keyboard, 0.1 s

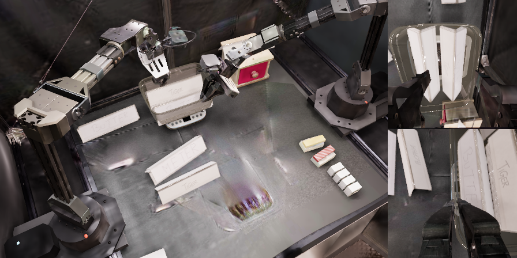R 30 811 676, -64 71 -30, -42 1 91, 3. L -114 738 712, 11 97 22, -42 -15 89, 63. Camera 928, 0 82 57, 100 0 0

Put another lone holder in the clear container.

R> x3 L> a2 s13
